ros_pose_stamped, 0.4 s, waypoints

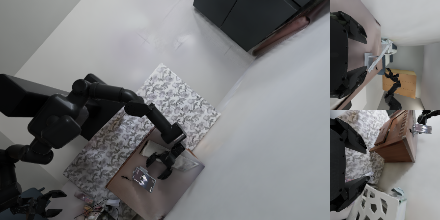R 268 -452 434, 75 29 -59, 36 -93 1, 82. L 587 47 536, -15 -97 -21, -99 15 1, 82. Camera 463 351 1589, -3 5 -100, 81 59 0
right_pose: {position: {x: 0.2675, y: -0.4519, z: 0.4336}, orientation: {x: -0.876, y: -0.167, z: -0.446, w: 0.079}}
right_gripper: {position: 0.0824}
left_pose: {position: {x: 0.5868, y: 0.0473, z: 0.5356}, orientation: {x: 0.508, y: -0.589, z: 0.406, w: 0.479}}
left_gripper: {position: 0.0824}

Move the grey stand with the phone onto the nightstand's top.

left_pose: {position: {x: 0.5898, y: 0.0519, z: 0.5460}, orientation: {x: 0.507, y: -0.586, z: 0.416, w: 0.476}}
left_gripper: {position: 0.0822}
